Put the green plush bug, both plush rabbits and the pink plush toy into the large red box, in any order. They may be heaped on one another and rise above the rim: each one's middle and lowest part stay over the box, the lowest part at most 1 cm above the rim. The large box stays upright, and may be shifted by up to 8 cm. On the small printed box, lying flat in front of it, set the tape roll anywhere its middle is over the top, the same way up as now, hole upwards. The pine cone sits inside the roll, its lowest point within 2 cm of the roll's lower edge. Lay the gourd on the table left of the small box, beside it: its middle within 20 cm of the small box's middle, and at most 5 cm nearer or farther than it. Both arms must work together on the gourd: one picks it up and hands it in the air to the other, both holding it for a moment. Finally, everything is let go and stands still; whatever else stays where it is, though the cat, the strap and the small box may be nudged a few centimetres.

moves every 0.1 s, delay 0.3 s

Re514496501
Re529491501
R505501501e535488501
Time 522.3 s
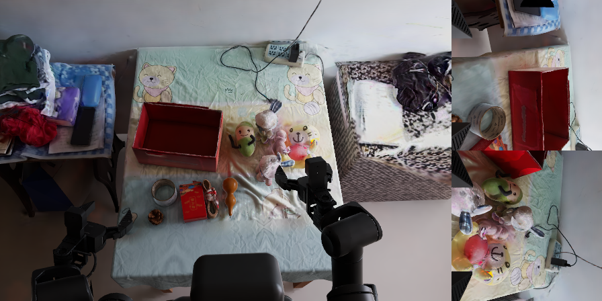C565 R555783373482559579598501521108e583776255 L418789339522560577597497475108e420770213

R504502500e535486501
R502502500e534484501
R502503499e533483502
R502503499e532481502
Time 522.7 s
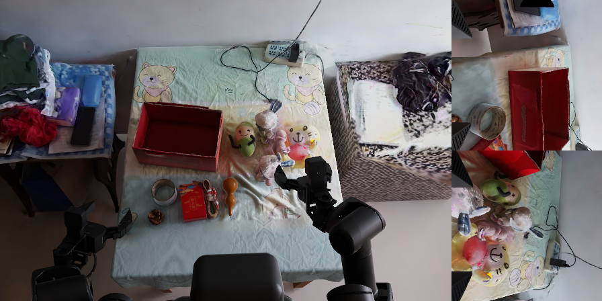C565 R554783373482558579598502521108e593772255 L418789339522560577597497475108e420770213

R501503499e531479503
R501503499e530478504
R501503499e528477505
R501503499
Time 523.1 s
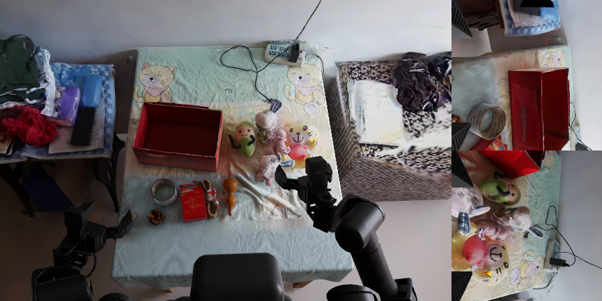C565 R554783373482558579598502521108e606764256 L418789339522560577597497475108e420770213

R501502499
hold
hold
hold
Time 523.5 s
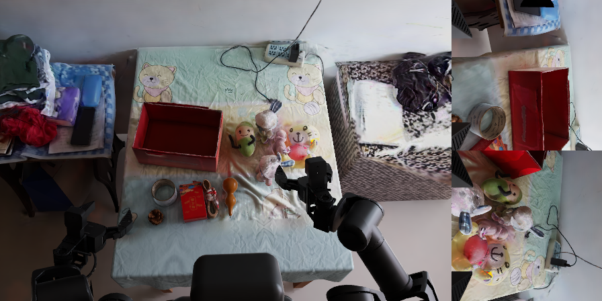C565 R554783373482559579598501521108e612760258 L418789339522560577597497475108e420770213

R496504498498503502500
R490507497496505505500
R479513494493508510493
R474516492491511513493
R471517491491510513490
R474515493491510512493
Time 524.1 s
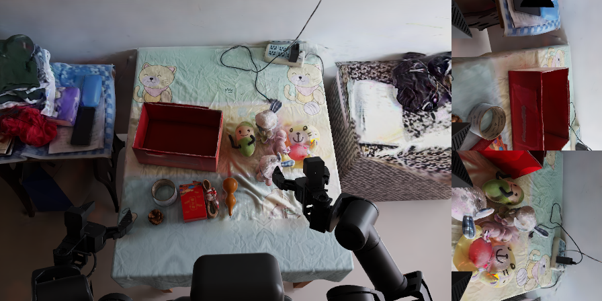C565 R552786372485562577599508513107e607763258 L418789339522560577597497475108e420770213

R481511495493508509494
R486507497496505506500
R493503499499502503500
R496501499
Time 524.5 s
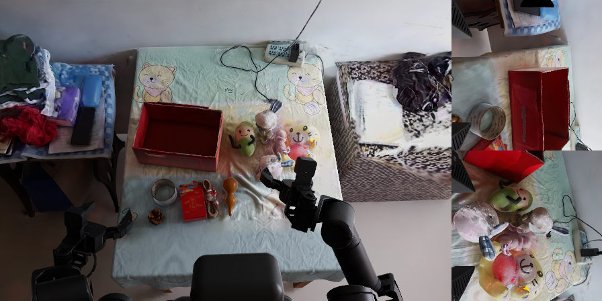C565 R542793369485569571597525497097e595771258 L418789339522560577597497475108e420770213

hold
hold
hold
hold
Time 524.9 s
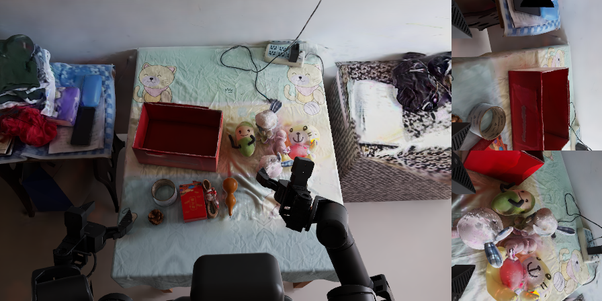C565 R541793368484569571596527495095e592772258 L418789339522560577597497475108e420770213

R498506506
R497512512
R496517517
R495518520
R495519521
R495519520
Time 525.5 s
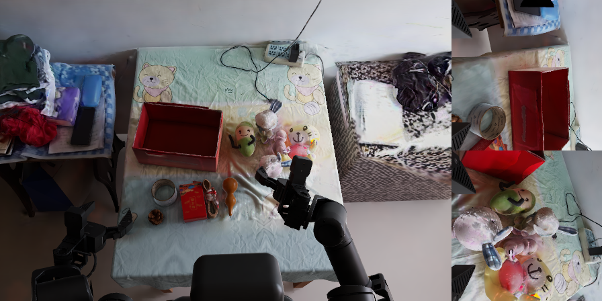C565 R540797372484569571596527495095e591772260 L418789339522560577597497475108e420770213

R495515516
R496511512
R498505507500500500495
R499501503500500500495
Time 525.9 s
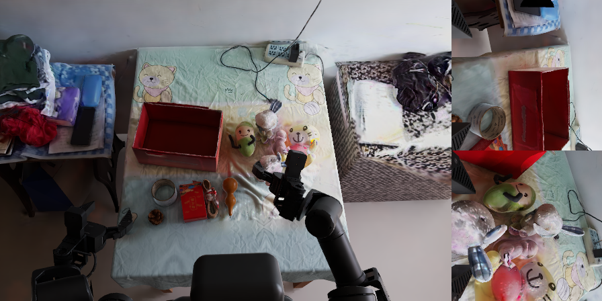C565 R538805380484569571596527495095e589773263 L418789339522560577597497475108e420770213

R500499501500500500490
R500499501500500500490
R500500500500500500490
R500500500500500500490
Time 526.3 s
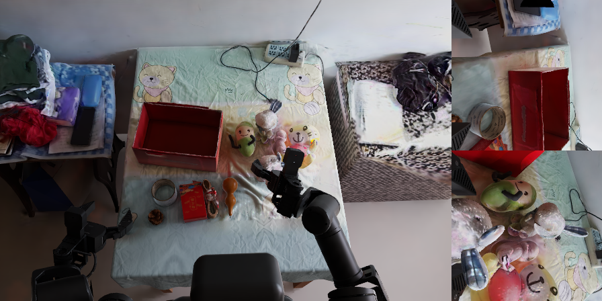C565 R537806381484569571596527495090e588773265 L418789339522560577597497475108e420770213

R500500500500500500490
R500500500500500500490
R500500500500500500490
R500500500500500500490
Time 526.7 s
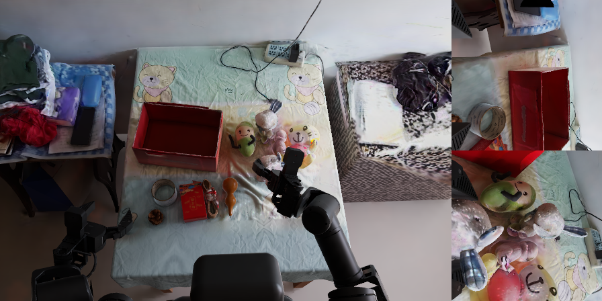C565 R537806382484569571596527495077e588773265 L418789339522560577597497475108e420770213

R500500500500500500490
R500500500500500500490
R500500500500500500490
R500500500500500500490
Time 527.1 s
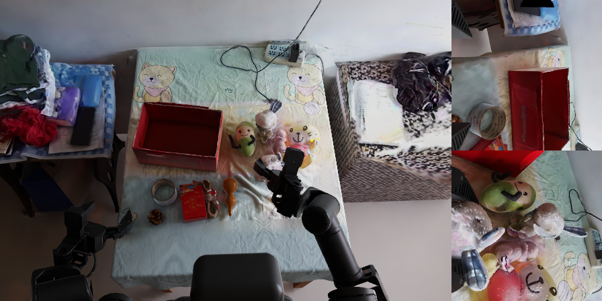C565 R537806382484569571596527495066e588773265 L418789339522560577597497475108e420770213

R500500500500500500495
R499489501500498501495
R497478501500497501495
R498458505502494500505
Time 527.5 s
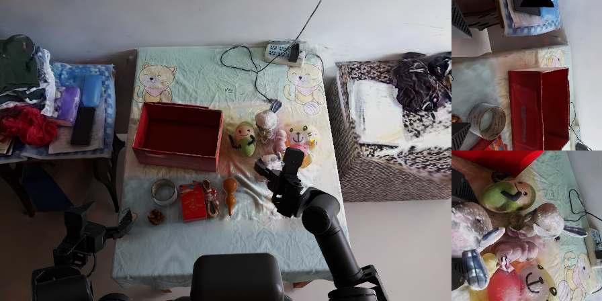C565 R537806382484569571596527495065e588772266 L418789339522560577597497475108e420770213

R495446506503492501500
R494437509504491501500
R490436509504490501500
R482445512504490501500
